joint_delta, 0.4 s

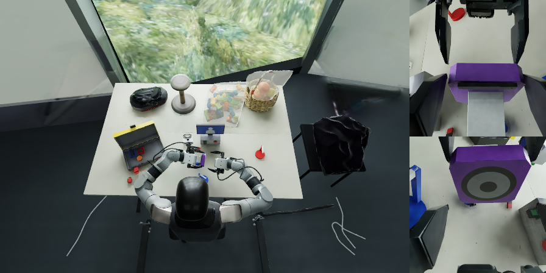R joints -31 -63 38 -7 29 -7 39, 293 -64 103, 33 85 -41, 90 -15 42, 81. L joints -51 48 -41 -4 -24 7 -55, 287 -17 131, 6 -88 -47, -90 15 -41, 68. Camera -144 -41 1193, 47 1 -88, 1 -100 0

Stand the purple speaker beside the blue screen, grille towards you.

R457587546527446539462501 L500500500499500501501459
